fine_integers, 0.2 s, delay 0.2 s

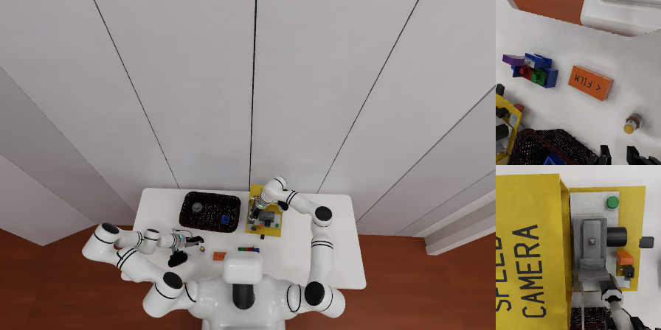R 399 -25 177, 3 26 -97, -100 9 0, 22. L 268 227 106, 24 -42 -88, -27 84 -48, 25. Camera -96 -8 1435, 52 1 -85, 4 -100 1
39873,-2503,17709,-19801,21670,2565,2163,26811,22731,10577,-4813,28479,-7007,2491

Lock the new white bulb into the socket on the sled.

39821,-2600,17269,-19734,21563,2570,0,26864,22653,10590,-4848,28469,-7047,2541
